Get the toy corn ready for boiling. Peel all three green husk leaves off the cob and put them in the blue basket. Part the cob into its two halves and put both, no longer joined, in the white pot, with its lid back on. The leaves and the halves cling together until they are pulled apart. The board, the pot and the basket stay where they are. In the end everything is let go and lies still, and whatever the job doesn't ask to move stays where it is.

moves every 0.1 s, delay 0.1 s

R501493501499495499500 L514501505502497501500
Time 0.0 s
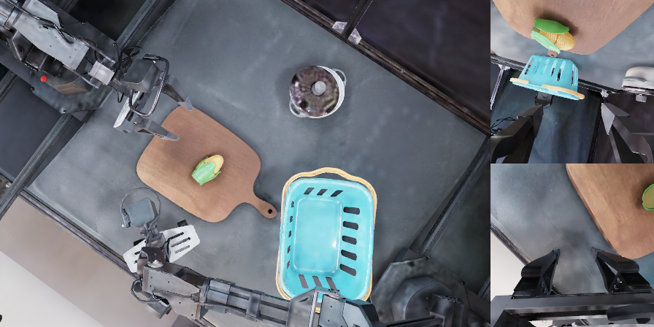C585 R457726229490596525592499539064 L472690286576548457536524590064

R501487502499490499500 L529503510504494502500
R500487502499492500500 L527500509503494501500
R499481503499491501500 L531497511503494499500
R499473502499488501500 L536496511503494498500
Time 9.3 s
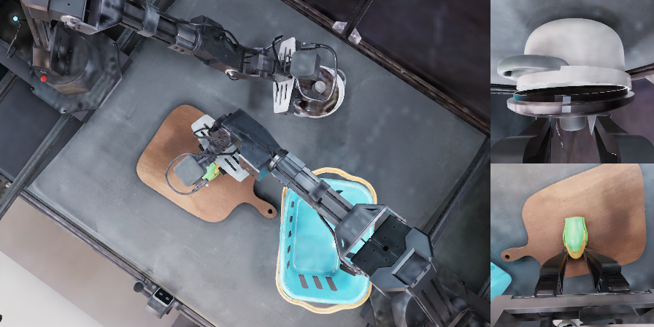C585 R485721270478596480438502578027 L544708310585552491511500599032

R499468501505519500500 L475457506
R499468501505518500500 L463474510
R499471500505515501500 L459490512501500500490
R500475499504514501500 L457500511
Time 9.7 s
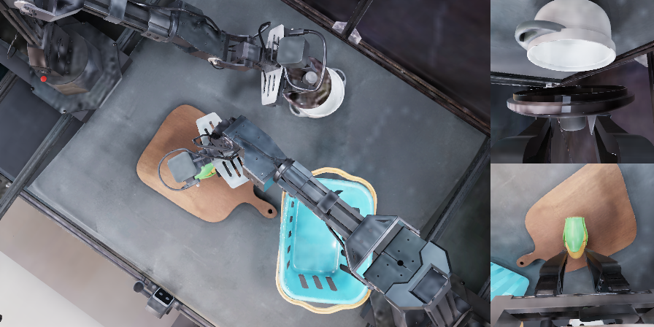C585 R486713270476597489457499590027 L534698312585551491511500599032

R500481500503509501500 L470500507
R501482500503510502500 L470502507
R502481498503512502500 L465506509
R502476498503514502500 L460508510
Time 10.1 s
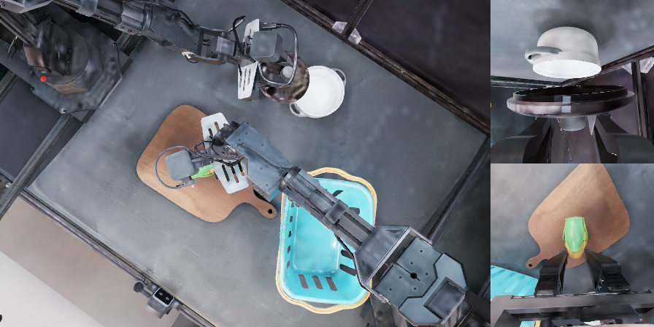C585 R487708269475597495470497595027 L523699315585551491511500599032

R501482498502509502500 L471506507
R502482498502509502500 L478515505
R504480498503512502500 L479528504499501500490
R504478497503515502500 L477537505
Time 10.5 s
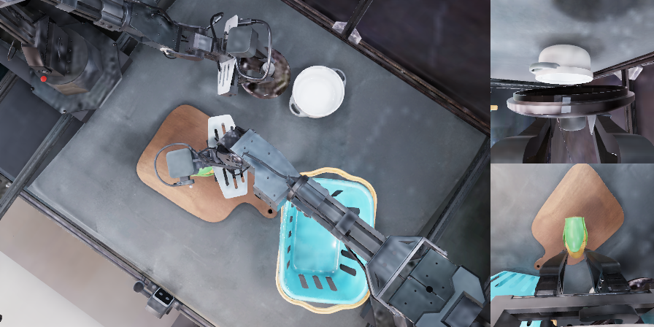C585 R488703268474596500484496599027 L515703317586549490511500599032

R506474495503517503500 L483543503
R508472493503519504500 L490544502
R509470493503521506500 L493539500
R510470493503522506500 L494532501
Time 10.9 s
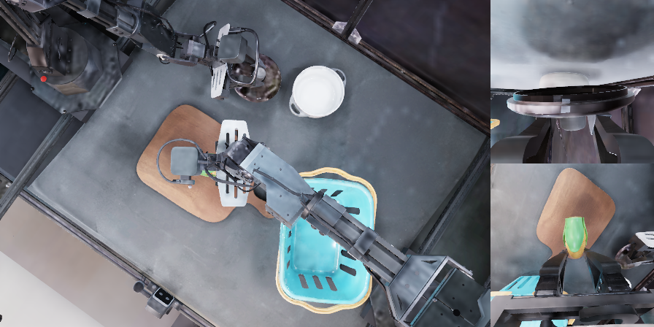C585 R490696266471596507505494600027 L512714318586549489512501599032

R510471493503521507500 L494521501
R511472492503520507500 L494513501
R507481495503513505500 L494508501
R505483496502511505500 L494507501
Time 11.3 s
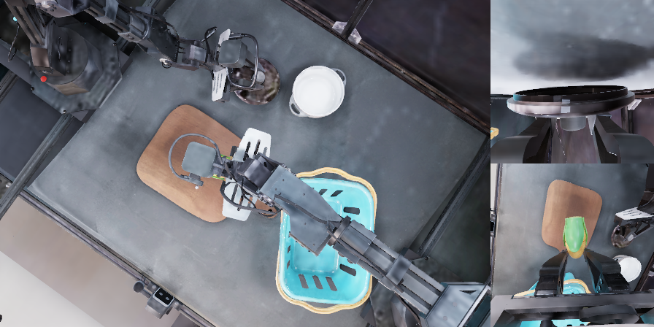C585 R495686263467593517533494594027 L512719318587549490511501599032

R506485497501512505500 L494506501
R506483497502512506500 L495505501
R503487498502507504500 L497503500
R502490498502506504500 L498502500
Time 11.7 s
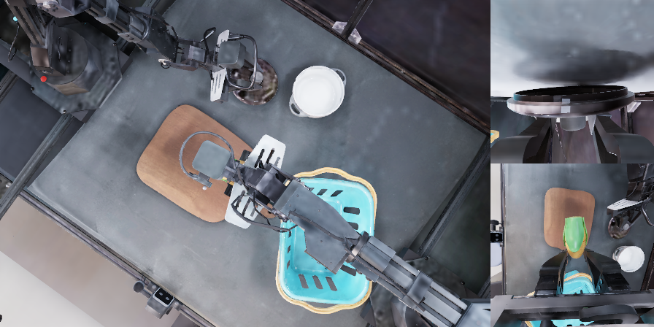C585 R497682261465591522545496589027 L511720318586550490512501599032

R502492498501506504500
R503491499501506504500
R503492499501506503500
R502491500501506503500
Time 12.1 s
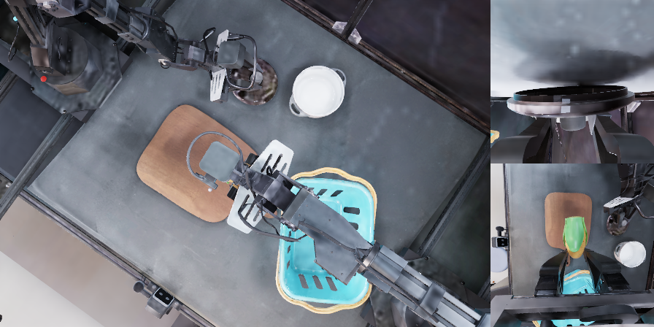C585 R498679260463590524551498586027 L511720318586550490512500599032

R502491500502506504500
R501494500502504503500
R500497500
R498498501
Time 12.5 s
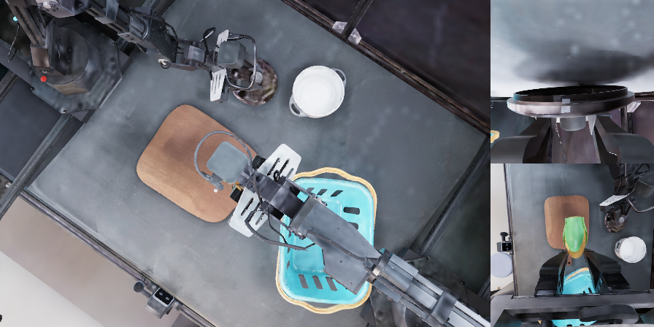C585 R499677260462588527556499583027 L510720318586550490512500599032

R499499502
R498499502
hold
hold
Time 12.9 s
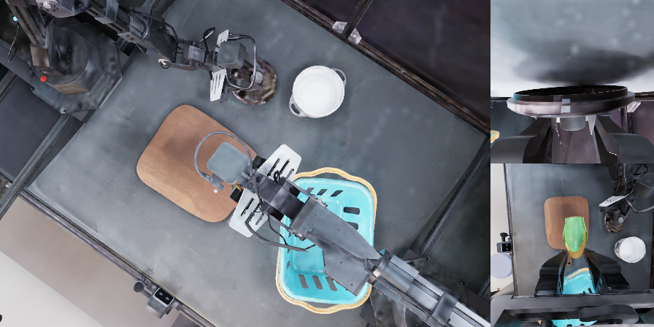C585 R499677260461588528556499583027 L510720318586550490512500599032

hold
L500500500500499500519
L500500500500499500519
L500500499500500499513
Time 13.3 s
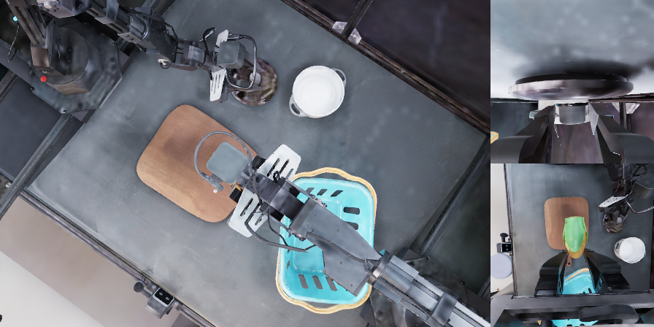C585 R499677260461588528556498583027 L510721319586551491511501599048

L501498498
L501498498
L501498499
hold
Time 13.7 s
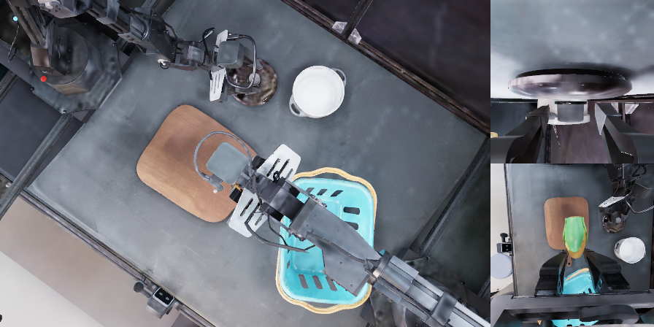C585 R499677260461588528556498583027 L510721319586550491511501599049

L495486500501499498514
L490473501501499496514
L483457493500501493509
L477448486500503491500
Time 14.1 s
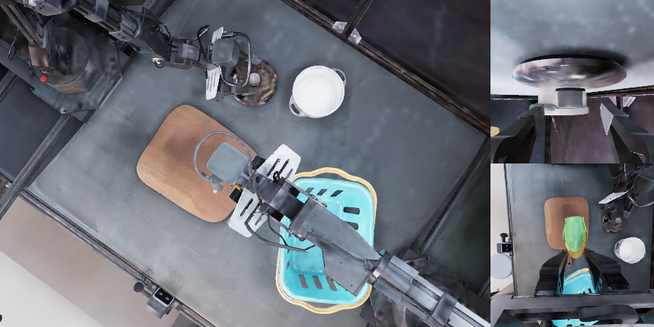C585 R499677260461588528556498583027 L507714319588547491510499599063

L473450471500507491500
L471457460500511492500
L470462453499513493500
L470464453498514493500
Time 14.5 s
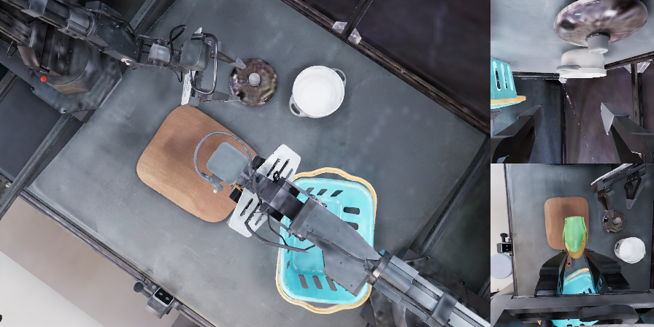C585 R499677260461588528556498583027 L498699308591539483519498598063

L471463453497515492500
L471464454496515492500
L470465453496516493500
L470465452495517493500
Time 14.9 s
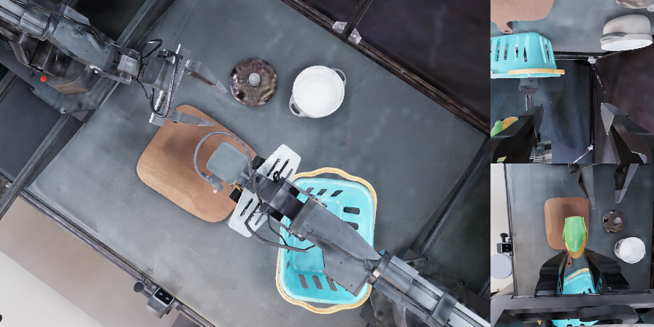C585 R499677260461588528556498583027 L486683290589527463539498592063

L479471456496514495500
L489478460496512496500
L496481464497510497500
L500484474497506498500
